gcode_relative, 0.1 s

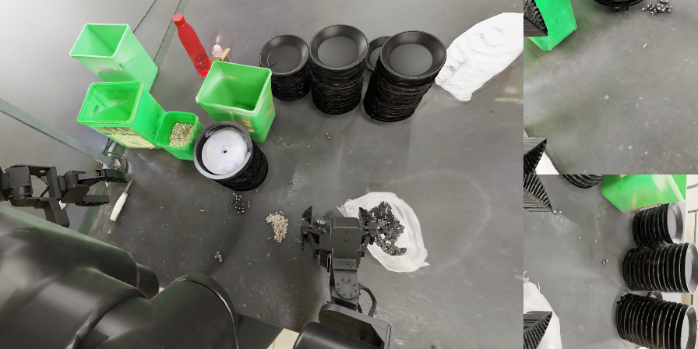R 266 -337 184, 78 20 -59, 25 -97 -1, 105. L 160 295 134, 31 -34 -89, -62 64 -46, 105. Camera 108 -324 857, 27 26 -93, 30 -94 -18

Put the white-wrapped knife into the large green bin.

T2 G91 G1 X-6.4 Y15.0 Z-8.0 A4.5 B1.1 C-7.5 S105.2
